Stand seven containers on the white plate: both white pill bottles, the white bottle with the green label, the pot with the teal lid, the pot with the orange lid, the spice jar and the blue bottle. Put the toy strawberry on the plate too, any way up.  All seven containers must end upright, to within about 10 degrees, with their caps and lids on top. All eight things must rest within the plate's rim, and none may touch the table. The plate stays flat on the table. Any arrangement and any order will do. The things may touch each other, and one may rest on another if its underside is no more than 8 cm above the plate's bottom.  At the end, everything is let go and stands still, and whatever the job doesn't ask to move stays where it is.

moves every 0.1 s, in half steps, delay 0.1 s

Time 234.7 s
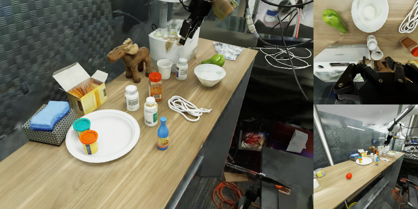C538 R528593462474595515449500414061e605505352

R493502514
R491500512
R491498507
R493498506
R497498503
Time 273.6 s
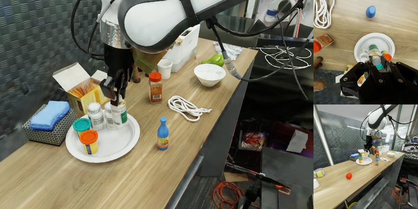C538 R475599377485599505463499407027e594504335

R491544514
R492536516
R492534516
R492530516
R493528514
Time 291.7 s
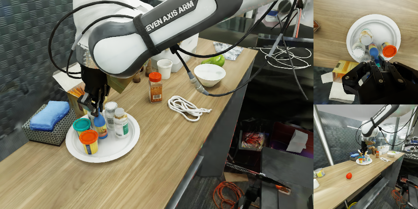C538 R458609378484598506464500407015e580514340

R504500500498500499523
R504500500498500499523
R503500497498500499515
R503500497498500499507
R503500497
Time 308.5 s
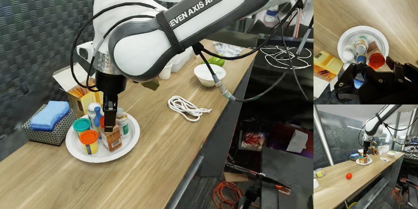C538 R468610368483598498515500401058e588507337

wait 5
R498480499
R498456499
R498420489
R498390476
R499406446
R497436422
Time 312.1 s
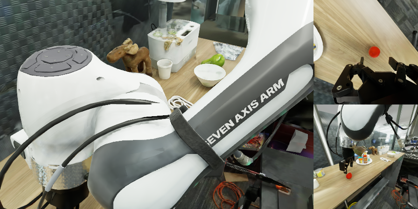C538 R460615303483599496517499401071e582510322

R487512495
R486508497
R487504500
R487502501
R487502501
R487502501
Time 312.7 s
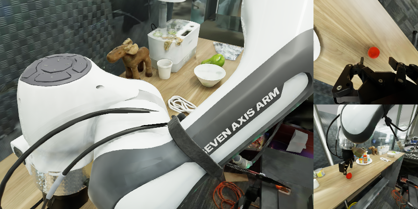C538 R460617303483598496517499401071e581510322

R487502500
R490502498
R492500499
R496500500
hold
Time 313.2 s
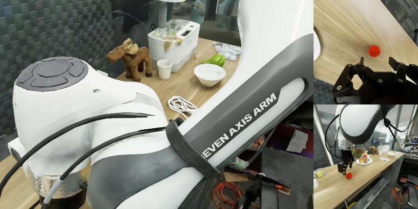C538 R458617302482598497515500401071e580511322

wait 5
R502516501
R503534499
R503550499
R503560499
R504558501
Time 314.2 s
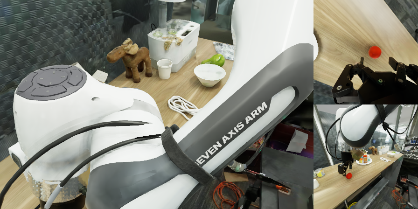C538 R458622303483598498515500401071e578512322

R504548501
R504534500
R506524500
R506516500
R506512500
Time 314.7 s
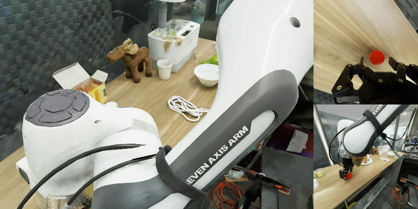C538 R458629303483599497515500401071e575515322

R506508500500500500460
R506506500500500500460
R506504500500500500460
R506502500500500500460
R506502500500500500460
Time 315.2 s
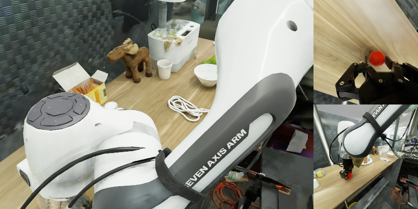C538 R458629302483599498515500401044e574515322

R506502500500500500460
R506502500500500500460
R506502500500500500460
R506502500
R506502500
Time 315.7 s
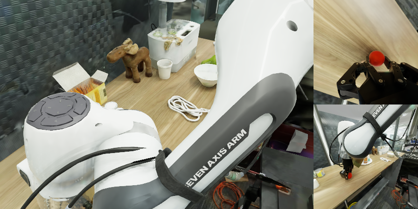C538 R458629302483598498515500401044e574515322

R506502500
R506502500
R507480505
R506456507
R498434540500498500490
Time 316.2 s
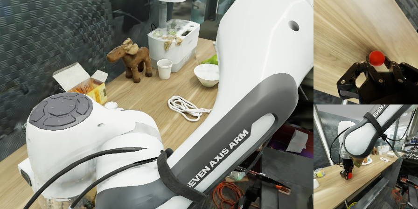C538 R458628303482598498515500401044e576514323

R491412571499496497490
R488418596499494497490
R485428603497490497490
R482442596497488497490
R480454589495488496490
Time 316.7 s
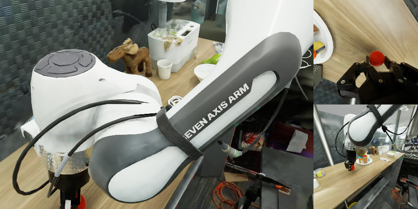C538 R456618319481598499516502401044e579512326

R478458583495488496490
R476456583495488496490
R479464556495490496490
R477464556493490495490
R473466561493488495490
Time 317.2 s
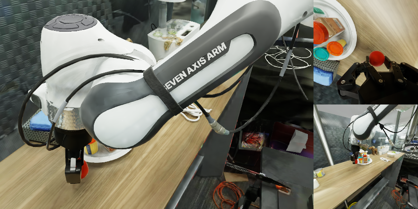C538 R455613334481598499519503402044e580511331

R470464574493488495490
R470472557492490497490
R469472561492490497490
R468472563492488497490
R466466575492486497490
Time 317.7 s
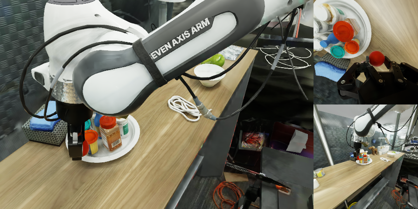C538 R453609348482598499523503403044e579513335

R470470557492488497490
R469470561492488497490
R468470565492488499490
R466466575492488499490
R470472557492490499490
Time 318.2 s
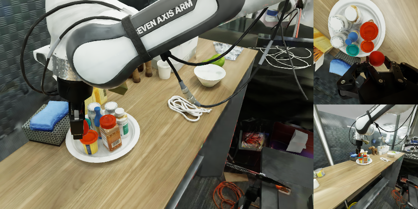C538 R450605361483599499526503403044e577515338

R469474555492490499490
R469478548492488499490
R470478547492488499490
R473478545492490499490
R475480540492490499490
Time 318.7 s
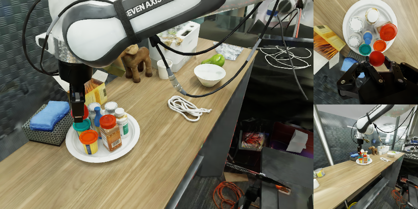C538 R448603371483599499528503404044e574519342

R476482525492490499490
R477492515492492499490
R479498509491492501490
R482504508491492501490
R484504509491492501490
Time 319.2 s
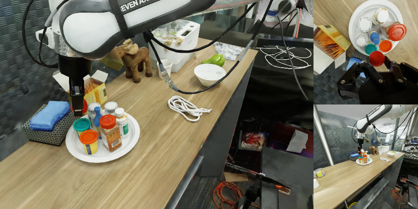C538 R447604375484599498529503404044e572521344

R483504511493492502490
R483502511493492502490
R482498508493494502490
R481494506492494504490
R482490504492494504490
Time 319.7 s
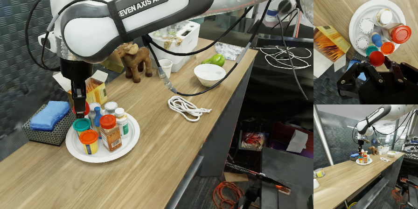C538 R447606376485599498530502404044e571522345

R482488504492494504490
R482486504494494504490
R482486504494494504490
R484488503495494502490
R489490502496496500490
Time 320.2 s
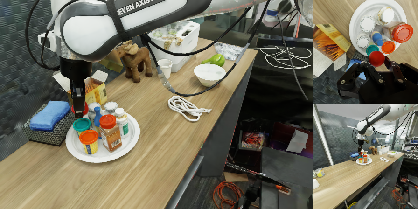C538 R446606377483599496531501405044e571523345

R494494500
R496496499
R500498496
R501498496
R501500496
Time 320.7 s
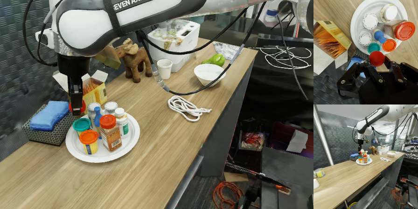C538 R445605377484598494532500405044e570525346

R503500497
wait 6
R499516497
R493528495
R492530497
R492534499
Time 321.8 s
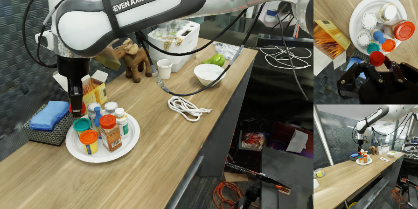C538 R445607376485599493533499406044e569525346

R491532501
R490528503
R490526505504502506490
R489524507504502506490
R491522507504500506490
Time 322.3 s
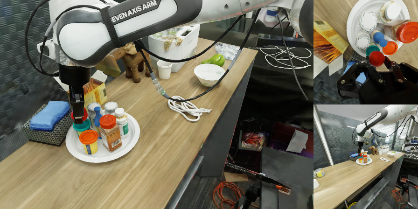C538 R445612376486599493533498405044e568527347

R493522508504500506490
R493520508504500506490
R493514508504500506490
R493508508
R491504507
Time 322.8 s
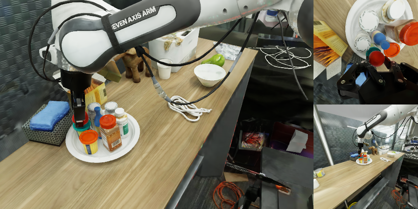C538 R445615376485599493532498405044e568527347

R491504507
R495504507
R498504506
R500502504
R503500503
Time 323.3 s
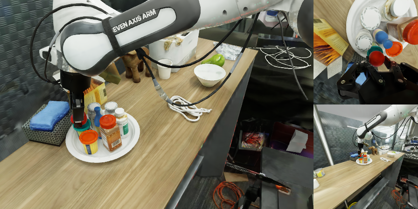C538 R444615377483598494532499405044e568527347

R503500503
R503500503
R504500501
R504500501
R504500501
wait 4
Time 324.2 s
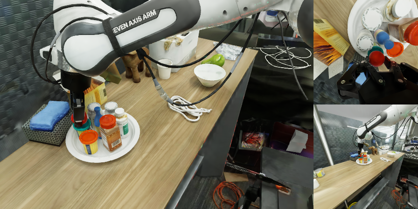C538 R444615377483598494532500405044e568527347

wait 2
R501500498501500498517
R501500498501500498517
R501500498498500499517
R499498497498502499511
R498496499
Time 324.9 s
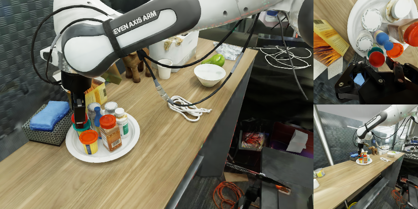C538 R444616377484599495533500406061e568527347

R498496499
R498496499
R498496499
R498496499
R499496497
R499496497
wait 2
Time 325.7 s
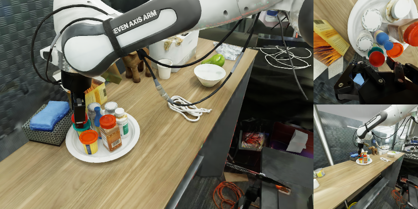C538 R444615377483598495532500405060e568527347

R499482497
R499464497
R499446497
R499434497
R499430497
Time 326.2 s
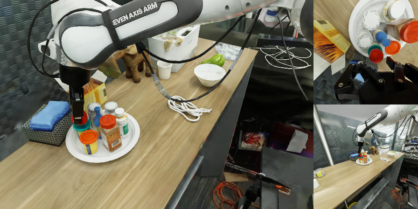C538 R444609377484598494532500405060e569526346

R500430496
R509424488
R517416483
R517438483
R511464487
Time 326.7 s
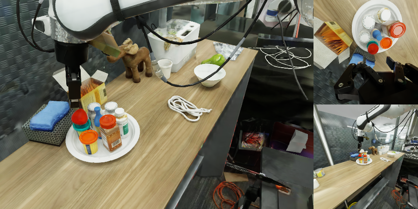C538 R446594377483598494532500405060e571523345

R506490489
R501508492
R500512494
R500512494
R500510494
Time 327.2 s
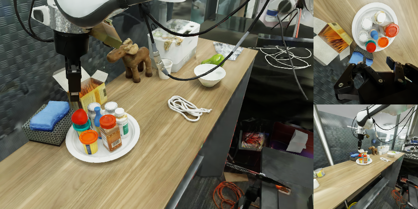C538 R447592376484599494532500405060e573521344

R498508495
R496504499
R496500500
R495500502
R495500502
R495500502
R495500502
R495500502
R497500503
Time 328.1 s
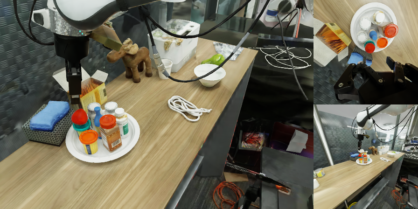C538 R447593375484599494532499405060e573521344

hold
hold
hold
hold
hold
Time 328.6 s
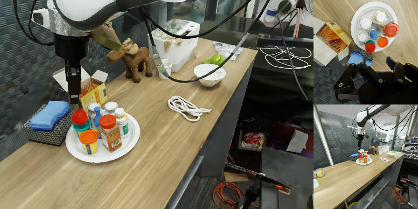C538 R446593375484598494532500405060e573521344

hold
hold
hold
hold
hold
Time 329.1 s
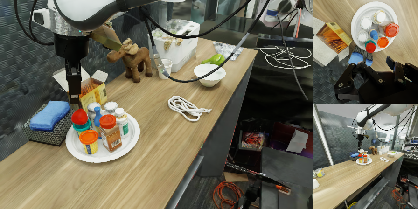C538 R447593376484598494532500405060e573521344

hold
hold
hold
hold
hold
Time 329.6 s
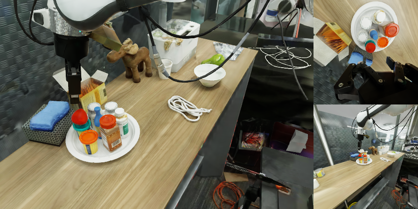C538 R447593375483598494532500405060e573521344

done
